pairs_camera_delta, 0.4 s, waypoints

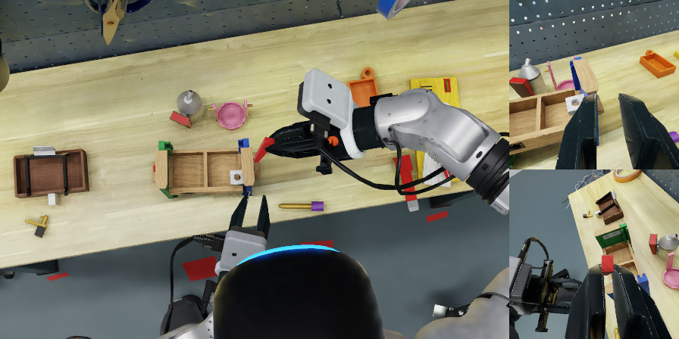R 24 -30 821, -90 14 42, 11 -85 51, 7. L 0 43 918, 20 -90 39, 98 22 0, 17. Camera 1029, 0 -17 -99

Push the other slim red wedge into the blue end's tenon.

R: position x=+2 y=+6 z=+43 rotation rx=+10.6 ry=+3.9 rz=-5.7 grip=-7 | L: position x=+3 y=+16 z=+44 rotation rx=-1.0 ry=+0.9 rz=-5.0
